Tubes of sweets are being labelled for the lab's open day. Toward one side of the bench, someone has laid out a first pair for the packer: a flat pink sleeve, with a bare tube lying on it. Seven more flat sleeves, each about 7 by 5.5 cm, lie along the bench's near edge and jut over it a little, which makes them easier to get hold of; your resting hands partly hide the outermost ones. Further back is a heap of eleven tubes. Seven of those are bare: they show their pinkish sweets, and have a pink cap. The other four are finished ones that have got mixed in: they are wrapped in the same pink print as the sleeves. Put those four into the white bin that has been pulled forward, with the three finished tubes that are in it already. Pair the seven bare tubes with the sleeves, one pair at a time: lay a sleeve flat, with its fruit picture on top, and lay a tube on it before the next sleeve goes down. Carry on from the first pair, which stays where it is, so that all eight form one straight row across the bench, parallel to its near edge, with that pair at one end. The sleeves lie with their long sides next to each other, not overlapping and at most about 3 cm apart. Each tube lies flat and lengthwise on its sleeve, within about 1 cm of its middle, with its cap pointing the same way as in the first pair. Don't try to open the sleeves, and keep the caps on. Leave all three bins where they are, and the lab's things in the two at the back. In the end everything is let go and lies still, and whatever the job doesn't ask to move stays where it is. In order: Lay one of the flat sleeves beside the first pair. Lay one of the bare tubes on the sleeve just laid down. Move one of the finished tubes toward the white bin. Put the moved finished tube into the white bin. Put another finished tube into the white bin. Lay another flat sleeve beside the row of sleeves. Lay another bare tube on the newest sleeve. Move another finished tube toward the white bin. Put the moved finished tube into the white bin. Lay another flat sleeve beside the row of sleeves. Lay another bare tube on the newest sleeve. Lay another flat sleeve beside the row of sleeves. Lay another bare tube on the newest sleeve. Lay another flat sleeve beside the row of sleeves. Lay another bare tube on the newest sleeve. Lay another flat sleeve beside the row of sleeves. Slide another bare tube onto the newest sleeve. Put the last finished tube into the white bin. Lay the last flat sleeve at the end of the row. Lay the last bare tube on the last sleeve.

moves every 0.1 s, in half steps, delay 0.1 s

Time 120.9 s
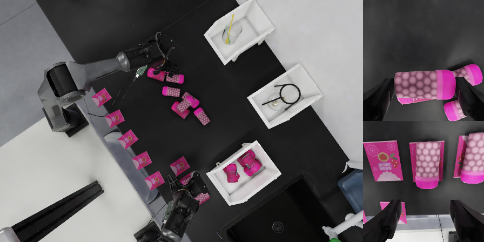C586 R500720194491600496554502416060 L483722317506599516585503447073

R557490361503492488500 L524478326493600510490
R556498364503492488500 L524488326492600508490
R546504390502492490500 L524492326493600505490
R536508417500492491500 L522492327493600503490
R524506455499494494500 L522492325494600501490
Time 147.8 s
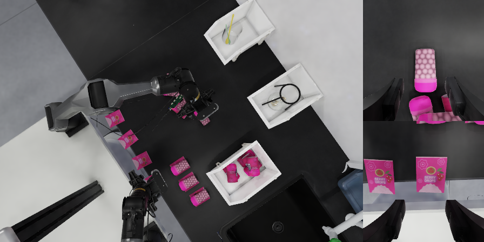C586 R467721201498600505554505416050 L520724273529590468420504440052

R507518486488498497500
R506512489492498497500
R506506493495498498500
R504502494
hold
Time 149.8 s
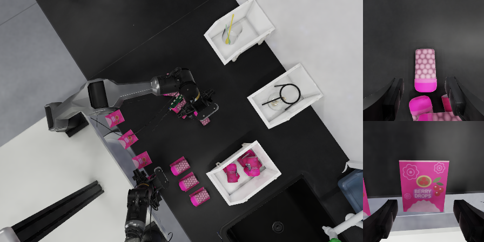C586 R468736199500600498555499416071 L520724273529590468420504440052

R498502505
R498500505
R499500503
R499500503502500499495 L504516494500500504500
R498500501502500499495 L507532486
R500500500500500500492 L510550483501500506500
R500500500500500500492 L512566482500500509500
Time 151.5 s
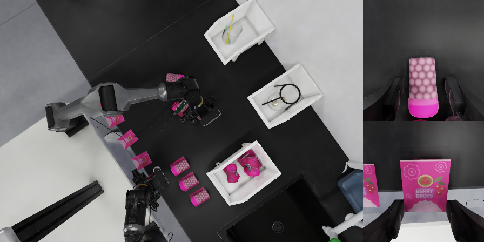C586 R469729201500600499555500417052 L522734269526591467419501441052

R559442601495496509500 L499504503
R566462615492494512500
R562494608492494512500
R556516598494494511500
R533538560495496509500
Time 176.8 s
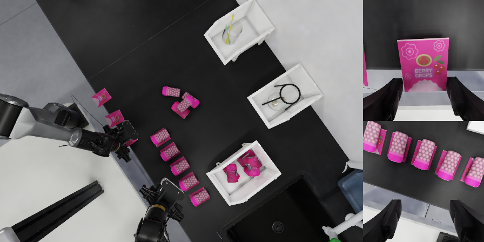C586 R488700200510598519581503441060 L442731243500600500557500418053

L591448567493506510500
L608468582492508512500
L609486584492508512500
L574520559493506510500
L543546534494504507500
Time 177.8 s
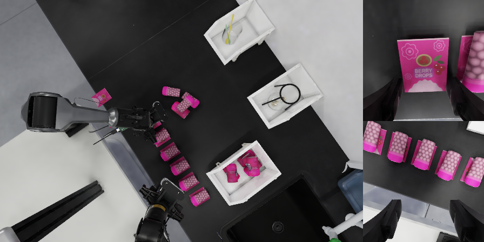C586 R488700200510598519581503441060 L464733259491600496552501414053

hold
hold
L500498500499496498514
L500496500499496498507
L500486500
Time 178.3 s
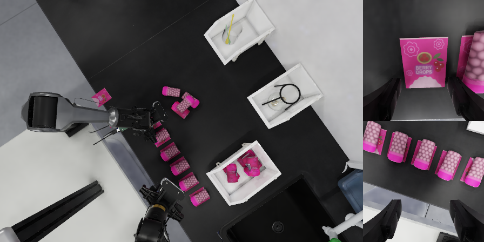C586 R488700200510598519581503441060 L464734259491600496552501415063

L500474500
L507458512501504497500
L514444522501510497500
L540450557501530493500
L557462586504548489500
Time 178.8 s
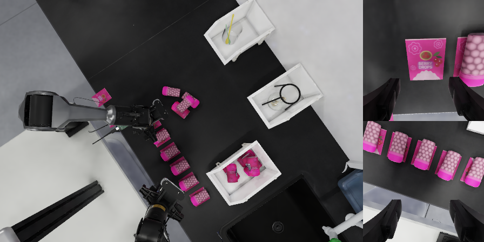C586 R488700200510598519581503441060 L466728261493600495551499414061

L574476614507562486500
L579486625510570487500
L582488628511572486500
L582484628514572487500
L567484604512560488500
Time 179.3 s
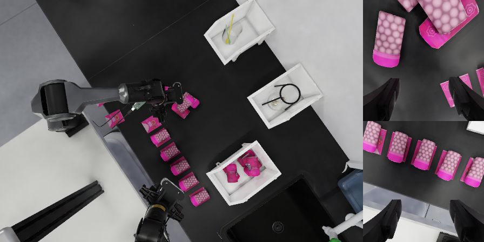C586 R488700200510598519581503441060 L482726284501600499511499401061

L551482578511546491500
L530482544507528495500
L518480521505514496500
L510480509505506496500
L509480505504502494500
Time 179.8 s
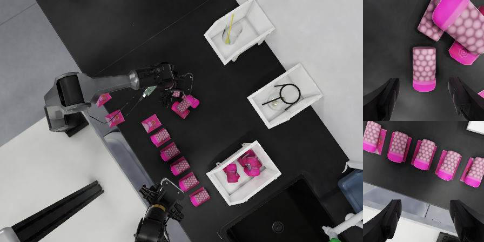C586 R488700200510598519581503441060 L489726296503600501487501401061

L509480505504502494500
L508480508505502496500
L507480506505502496500
L506484504
L503488501
L502492499
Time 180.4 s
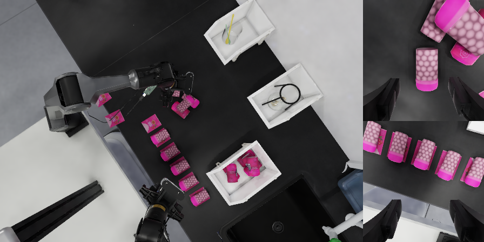C586 R488700200510598519581503441060 L489725297504600502486503401061

L502496499
hold
hold
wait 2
L500516496499502503493
L499534494496502506493
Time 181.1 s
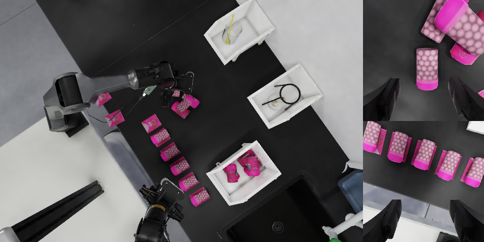C586 R488700200510598519581503441060 L490724297505600503486503401058

L501550493497502508500
L501564493497502508500
L501558493
L500546496
L498532496
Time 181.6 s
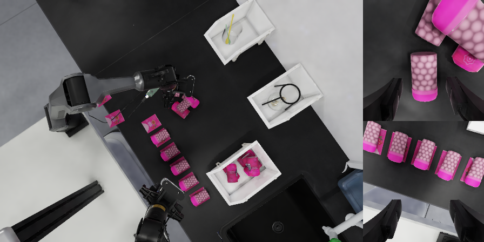C586 R488700200510598519581503441060 L490731296501600501485501401054

L497522497
L497516497
L497516497
L497516497
L497516497
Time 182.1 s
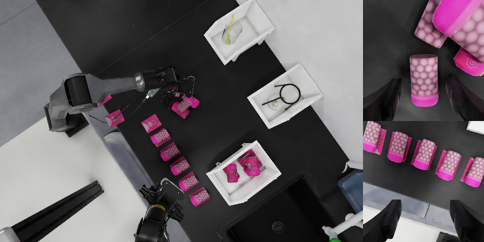C586 R488700200510598519581503441060 L490733296501600501485502401054

L497512497
L497508499
hold
hold
hold
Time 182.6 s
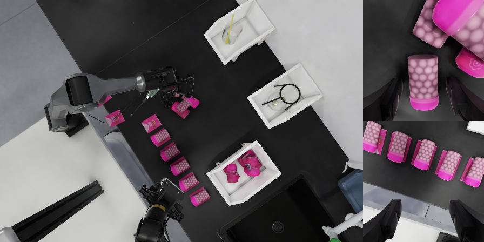C586 R488700200510598519581503441060 L489735295500600501484501401054

hold
L500500500500500500493
L500500500500500500493
L500500500500500500486
L500500500500500500486
L500488500500500500486
L500478500499500498486
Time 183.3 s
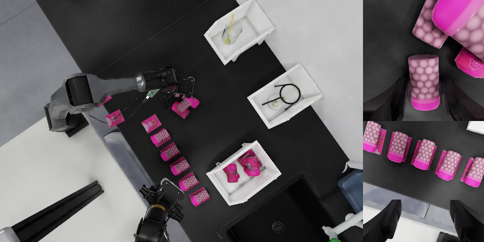C586 R488700200510598519581503441060 L489735295500600501484501401037

L497452499500498496493
L499426498503498492493
L484400474501482488493
L469386450501468487490
L446418412497444493490
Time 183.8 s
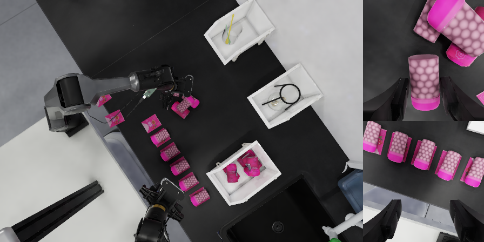C586 R488700200510598519581503441060 L488722292506600502491503400037

L430458384492428501490
L423490374490420507490
L423504374492418506490
L438536398493430505490
L457568421497442503490
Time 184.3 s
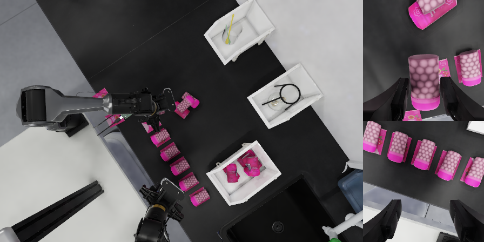C586 R488700200510598519581503441060 L473717270502600501535500406037

L479582457500464504490
L492582482500480504490
L501564497502492504490
L501550502
L500532500
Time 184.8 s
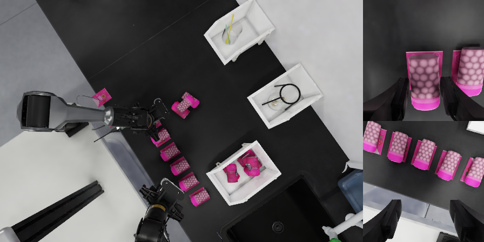C586 R488700200510598519581503441060 L469730262501600500553500415037

L500520500
L498514501
L496512502
L496510502
L496510502
L498508501
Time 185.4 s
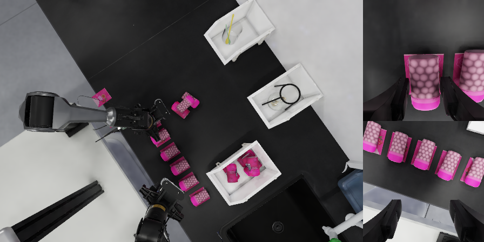C586 R488700200510598519581503441060 L469732262501600500554500416037

L498506501
hold
hold
hold
hold
L501500502500500500518
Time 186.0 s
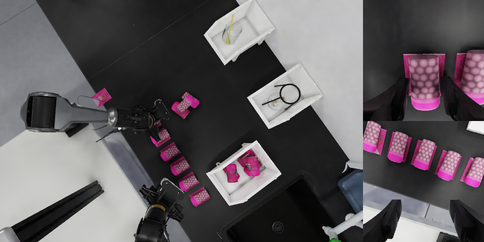C586 R488700200510598519581503441060 L469733262500600500554500416037

L501500502500500500518
L500488500500500500512
L500478500
L487462501
L475448502
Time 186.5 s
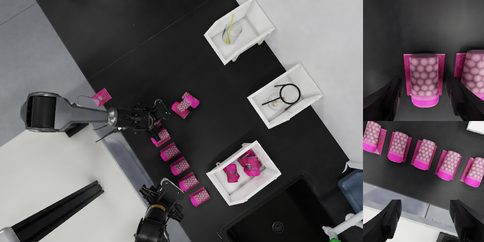C586 R488700200510598519581503441060 L469732262500600501554501416053

L434456505500504500500
L397472508
L366490508500506504500
L358496510499508503500
L358500510500508500500
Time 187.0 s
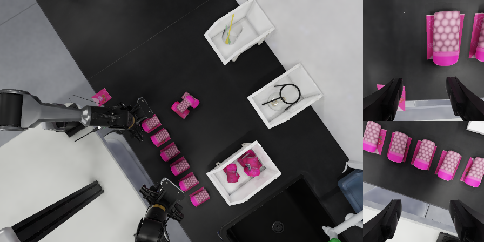C586 R488700200510598519581503441060 L451725262500600500552501415053

L358502510500508500500
L388504508501506502500
L414506507500506504500
L450508506501504506500
L471510504499502507500
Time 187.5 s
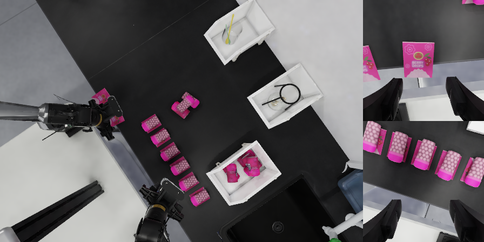C586 R488700200510598519581503441060 L428723264504600500549498413053

L486510502500500509500
L490510502500500509500
L490510502501500508500
L489510500500500509500
L491508500499500507500
L494508501501500506500
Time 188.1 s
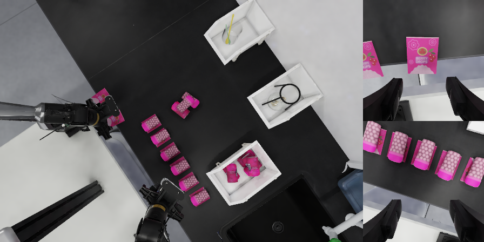C586 R488700200510598519581503441060 L426723264503600500548499412053

L496506502
L496502502
L497500499
hold
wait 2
L498520501500500500519
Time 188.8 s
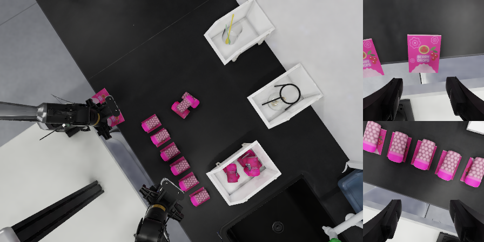C586 R488700200510598519581503441060 L426724264501600501548500412053

L497540499500500500519
L500556500499500498510
L508562499
L510550498
L511536500
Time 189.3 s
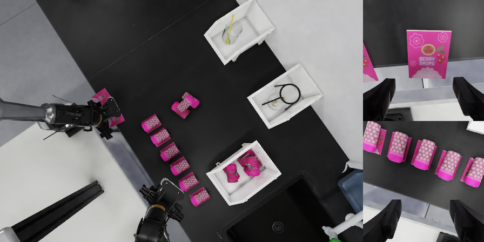C586 R488700200510598519581503441060 L424734264498600501549502413072

L511518500
L508508499
L506502499
L505502498
L505502498
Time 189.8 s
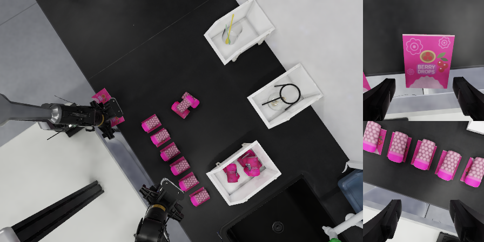C586 R488700200510598519581503441060 L424737264499600501549501413072

L505500498
L504500498
hold
hold
hold
L502500499500500500495
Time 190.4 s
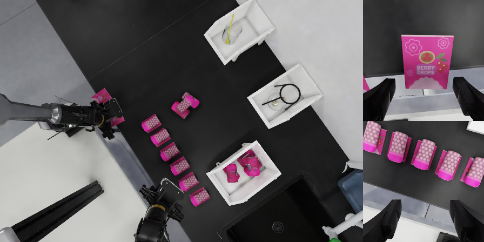C586 R488700200510598519581503441060 L425737264500600501548501412072

L502500499500500500495
L500500500500500500492
L500500500500500500492
L500500500500500500492
L502500499500500500492
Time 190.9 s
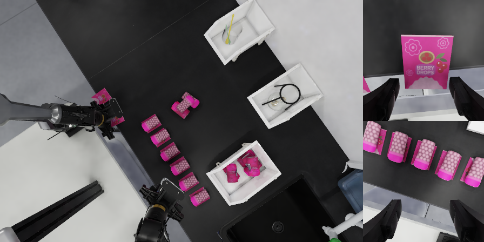C586 R488700200510598519581503441060 L425737264500600501548501412060

L500500500500500500492
L500500500500500500492
L500488500500500500492
L500478500500500500492
L520462506498498501495
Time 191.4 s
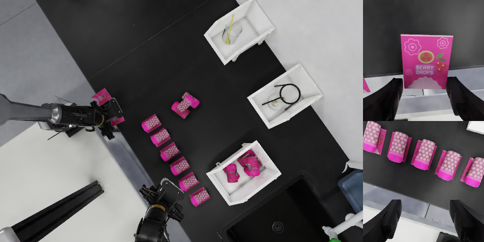C586 R488700200510598519581503441060 L425736264500600501548501412053

L538450512498496501506
L576454524495494504500
L602466534495492509500
L615476539494492511500
L616480541493492510500
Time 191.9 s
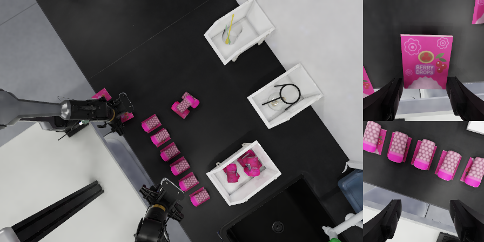C586 R488700200510598519581503441060 L441729269496600498551500414053

L588496531495492509500
L562512523496494506500
L530516513497496503500
L514514507
L509500505
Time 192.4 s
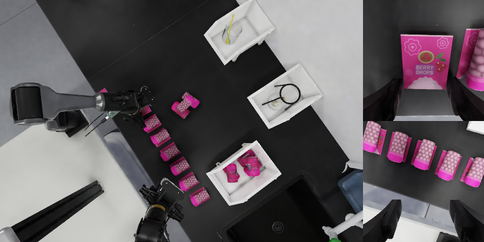C586 R488700200510598519581503441060 L453734273489599495554502416053

L509490505
L506486504
L505484502
L505484502
L505486502
L503488503
L503490501
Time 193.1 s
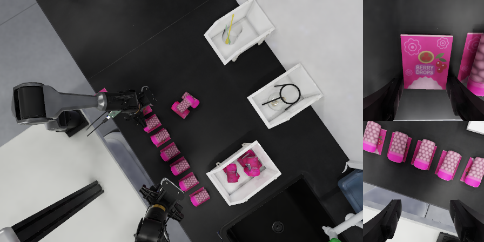C586 R488700200510598519581503441060 L454734273491599495555501416053

L502494499
hold
hold
hold
hold
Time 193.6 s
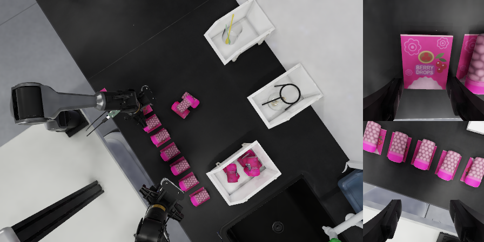C586 R488700200510598519581503441060 L454733273492600495555500416053

hold
L500500500500500500514
L500500500500500500507
L500488500
L498478501
L514464503499512498500
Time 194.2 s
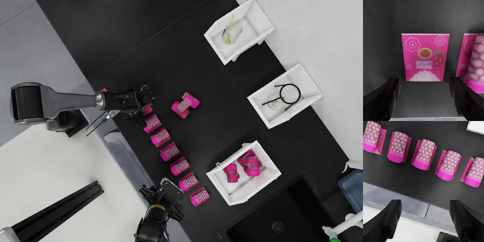C586 R488700200510598519581503441060 L454732273492600495555500416061

L528456505499524494500
L565458513501552487500
L591462519501576482500
L613468523504592479500
L620476524507600477500
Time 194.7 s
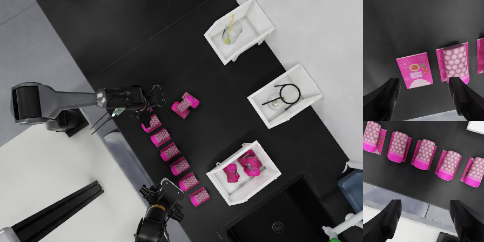C586 R488700200510598519581503441060 L469723276500600496521496402061

L622476525512604477500
L627472525514604477500
L627468525518604477500
L627466525520602476500
L603470521519582479500
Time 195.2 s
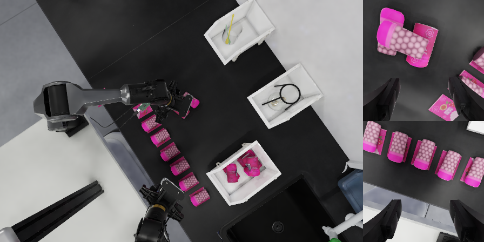C586 R488700200510598519581503441060 L494719280512599498450504413061

L580472518516564482500
L547476512511536486500
L526478508506518489500
L514480507504506489500
L513478505502502490500
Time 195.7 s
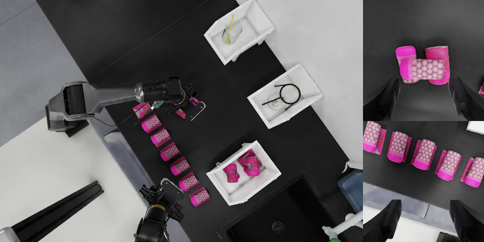C586 R488700200510598519581503441060 L502718282515599498428510431061

L512478503502500490500
L512478503502500490500
L512480503503500492500
L511482504503500492500
L510484502501500493500
L505490502
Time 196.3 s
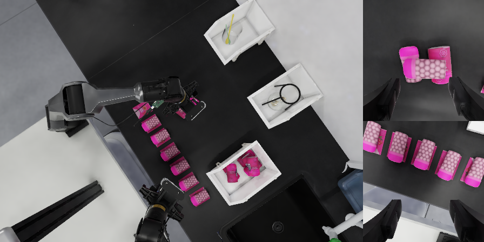C586 R488700200510598519581503441060 L503717282518598499429512431061

L503496501
hold
hold
hold
L502516499501502502532
L504532498501502506532
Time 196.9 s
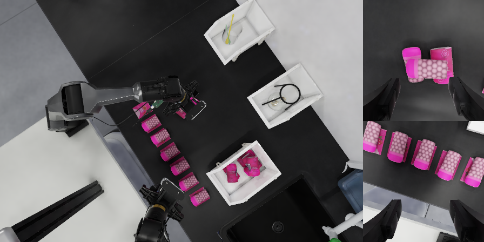C586 R488700200510598519581503441060 L504716282519598499429513431073

L505550498500504511518
L505568498498506516500
L504564498497504514500
L498556496499504512500
L496540495500502509500
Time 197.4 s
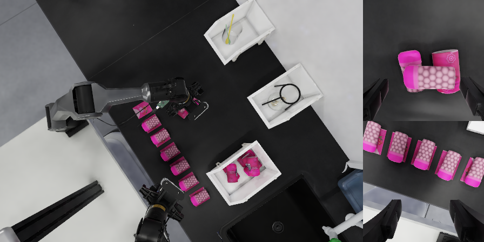C586 R488700200510598519581503441060 L505726283513599499427509432091

L498530495499500507500
L498520495
L498514495
L498510495
L496508495
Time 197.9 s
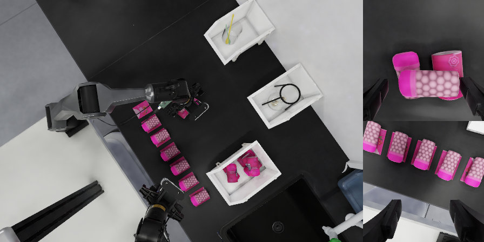C586 R488700200510598519581503441060 L505729283511599498427507433091

L496508495
L496506495
L496506495
L496506495
L497506497
L497504497
L497504499
L497504499
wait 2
L498502501500502500493
L498502501500502500493
L498502501500500500486
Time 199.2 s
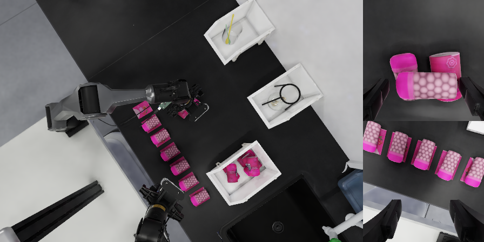C586 R488700200510598519581503441060 L505729282510599498426506433086

L501502502500500500486
L501490502501500497486
L501478502500500496486
L480470500496464500486
L462462499492430501493
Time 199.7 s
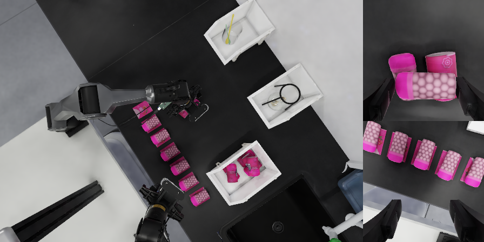C586 R488700200510598519581503441060 L504729282510600498427505431074

L448464496488400503493
L446470495488386503493
L444482496489382505490
L444490496489380505490
L444492496492380506490
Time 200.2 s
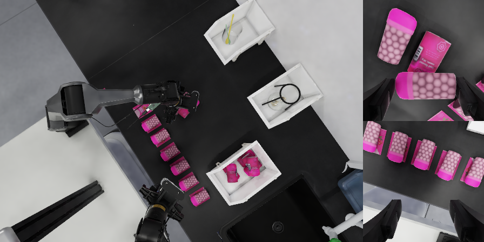C586 R488700200510598519581503441060 L493726280505600497488498401074

L443494499493380505490
L443496499493380505490
L440498498494380507490
L440500498495380509490
L438502499495380509490
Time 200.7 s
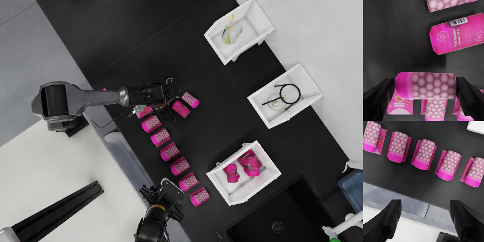C586 R488700200510598519581503441060 L481726278502600497566496425074

L438504499498380510490
L436506499499380512490
L436510499500380511490
L434514498501380513490
L439526500501388513490
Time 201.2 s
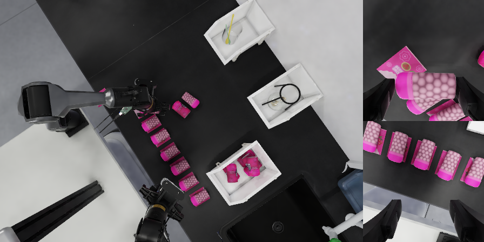C586 R488700200510598519581503441060 L468726277500600497600500501074

L444536501501398513490
L461540502502434510490
L477538503501466508490
L489526505501490506490
L489518505501498506490
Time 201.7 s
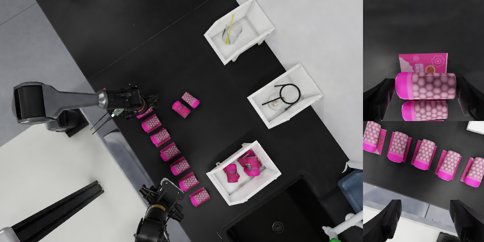C586 R488700200510598519581503441060 L462731276500600497586502551074

L486516504500498509490
L485516505500498511490
L486514504500500511490
L486514504500500509490
L488510503501500508490
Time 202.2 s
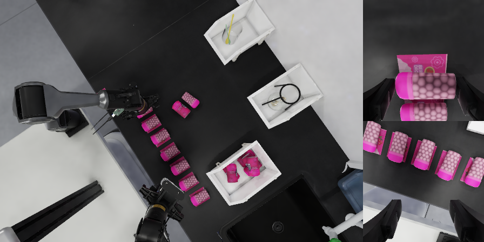C586 R488700200510598519581503441060 L461732276498600497586503551074

L490506502501500506490
L491504500
L496502500
hold
hold
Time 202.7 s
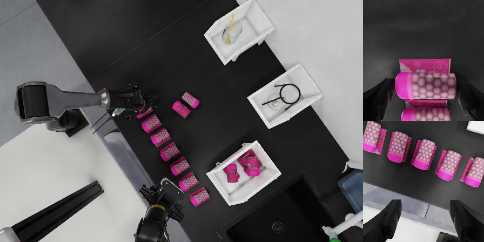C586 R488700200510598519581503441060 L460733277496600497586505551074

hold
hold
R504504518500500500531 L500500500500500500514
R504506535502502499532 L500500500500500500511
R510512583504502498518 L500488500500500500507
R513514621507500497500 L499476498
